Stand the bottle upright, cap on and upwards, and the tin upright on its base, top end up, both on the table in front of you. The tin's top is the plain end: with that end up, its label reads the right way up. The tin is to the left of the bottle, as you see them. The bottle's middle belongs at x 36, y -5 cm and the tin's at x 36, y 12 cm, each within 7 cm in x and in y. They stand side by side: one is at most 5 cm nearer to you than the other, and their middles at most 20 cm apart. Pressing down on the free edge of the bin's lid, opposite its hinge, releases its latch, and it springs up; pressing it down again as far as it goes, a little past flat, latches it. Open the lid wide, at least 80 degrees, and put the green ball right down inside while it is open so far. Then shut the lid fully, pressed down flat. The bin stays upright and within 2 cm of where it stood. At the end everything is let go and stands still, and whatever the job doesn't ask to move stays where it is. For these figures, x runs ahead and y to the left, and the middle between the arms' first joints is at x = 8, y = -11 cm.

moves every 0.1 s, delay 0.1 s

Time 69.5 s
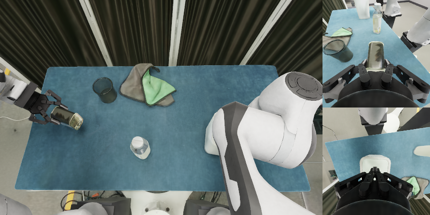C567 R566662292499600499401499516001e537560183 L400688318565572477468499405054e414564261

L499501502
L499499503
L499499503
L499499503
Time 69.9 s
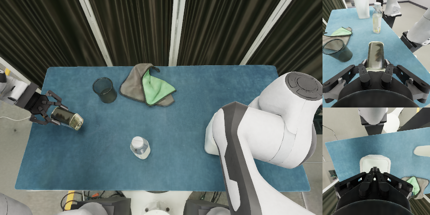C567 R566662292499600499401499516001e537560183 L399688318565572477468499405054e414564262

hold
hold
hold
hold
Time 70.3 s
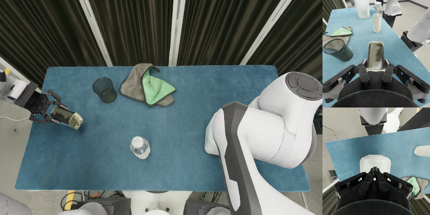C567 R566662292499600499401499516001e537560183 L399688319565572477468499405054e415564262

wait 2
L501498499
L508499495498495507490
L515501490496491515490
L527502480493483529490
L539499470491477539490
L546493463491475542490
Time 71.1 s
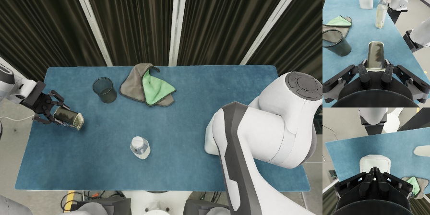C567 R566662292499600499401499516001e537560183 L401692319554581477478487403054e418561258

L541488465495480533490
L538489465497481531490
L525493472499485525490
L523497473497483528490
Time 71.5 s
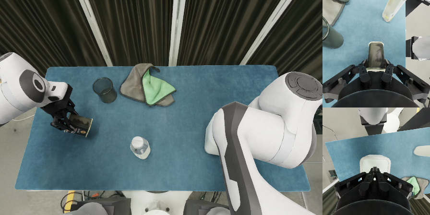C567 R566662292499600499401499516001e537560183 L413691311525593475505473404054e427553243

L519499478498485524490
L527500475496481532490
L534500472495478538490
L540500468493475545490
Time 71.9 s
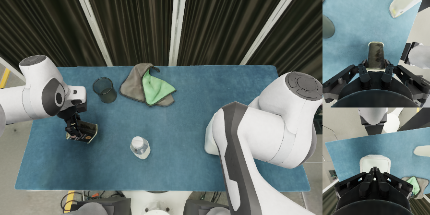C567 R566662292499600499401499516001e537560183 L418691305502595470529470409054e430551236

L542499466492475546490
L540498466491475546490
L535501471492478542490
L529505479492480538490
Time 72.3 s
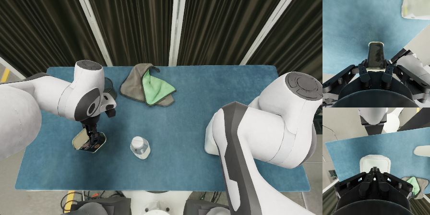C567 R566662292499600499401499516001e537560183 L430690295472586457561482423054e436552238

L520516489494485528490
L512524494495489521490
L504529498496493513490
L500528499497496507490
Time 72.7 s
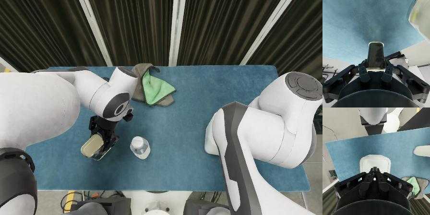C567 R566662292499600499401499516001e537560183 L438693290456572447575497434054e441555249

L498521500498499504490
L498515501
L498511502
L498510502
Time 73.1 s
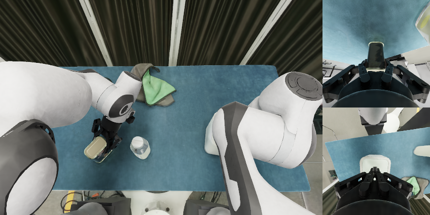C567 R566662292499600499401499516001e537560183 L438699289455568443577498436054e442559257

L498510501
L498511501
L498510500
L498508500
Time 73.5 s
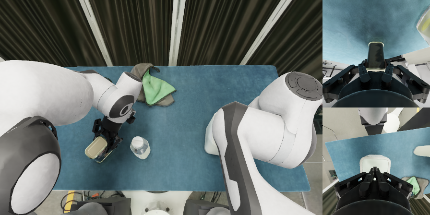C567 R566662292499600499401499516001e537560183 L438700290454569443577498436054e443560258

L498507500
L498505501
L498505501502500501530
L498504500502500501530
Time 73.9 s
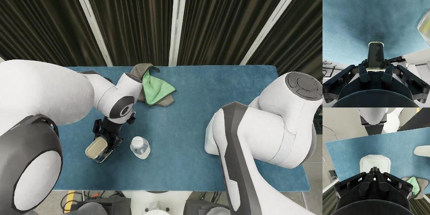C567 R566662292499600499401499516001e537560183 L438701290454569444577499436054e443560259

L498503499501500500530
L499502498501500500523
L499502498500500499510
L500502498
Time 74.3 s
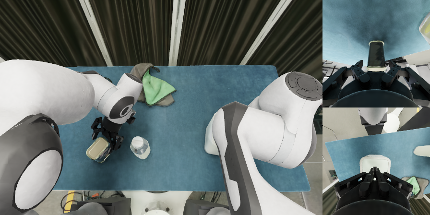C567 R566662292499600499401499516001e537560183 L438702290453569444577500436084e443561259

L500502498
L500502498
L500502498
L499501498
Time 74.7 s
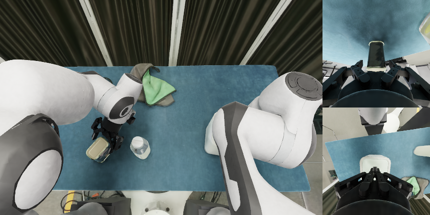C567 R566662292499600499401499516001e537560183 L438702290454569444577500436084e443561259

hold
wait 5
L507487508
L514475516
L522456526
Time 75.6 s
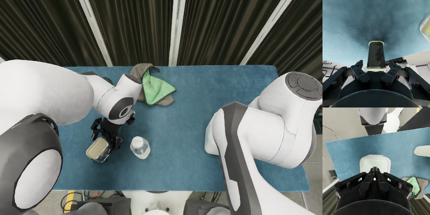C567 R566662292499600499401499516001e537560183 L438702290454569444577500436084e443560259

L530439532
L531420527
L528408518
L521415507
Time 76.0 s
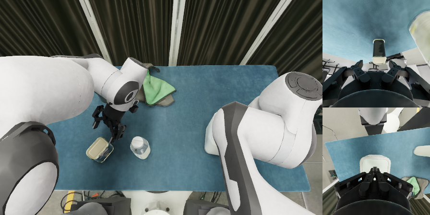C567 R566662292499600499401499516001e537560183 L442687299452568445576501435084e443558255

L515427499
L512454494500498497500
L511475492499498498500
L512490491498498498500
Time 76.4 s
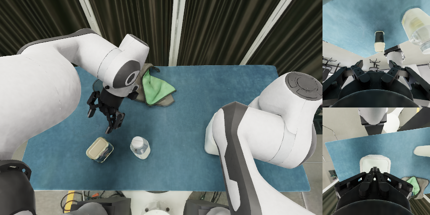C567 R566662292499600499401499516001e537560183 L444667302452570447576503435084e441554245

L512496491497498498500
L512497491497498498500
L512497491497498498500
L510497494497499498500
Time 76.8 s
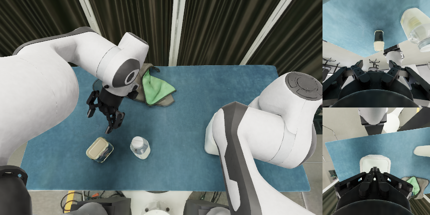C567 R566662292499600499401499516001e537560183 L444666301453570446576502436084e441554244

L507498497
L504498500
L501498502
L500498502
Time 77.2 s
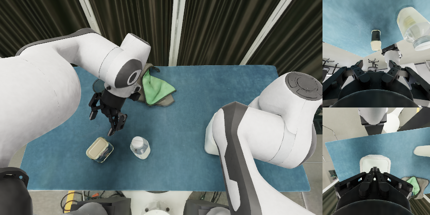C567 R566662292499600499401499516001e537560183 L447666300454569444577500436084e442554244

L500499502
hold
hold
hold
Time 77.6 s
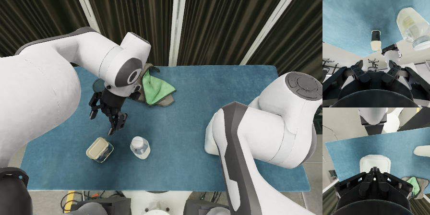C567 R566662292499600499401499516001e537560183 L447665300454569444577499436084e442554244

hold
hold
hold
hold
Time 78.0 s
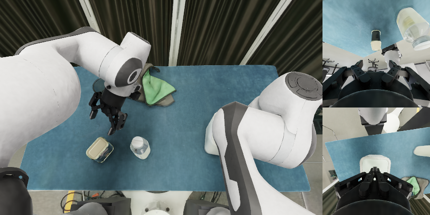C567 R566662292499600499401499516001e537560183 L447665300454569444577499436084e442554244

hold
hold
hold
hold
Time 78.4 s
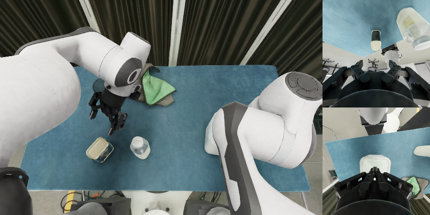C567 R566662292499600499401499516001e537560183 L447665300454569444577499436084e442554244

hold
hold
hold
hold
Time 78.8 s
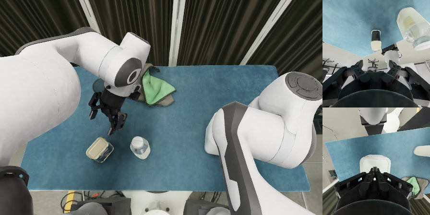C567 R566662292499600499401499516001e537560183 L446666300454569444577499436084e442554244

done
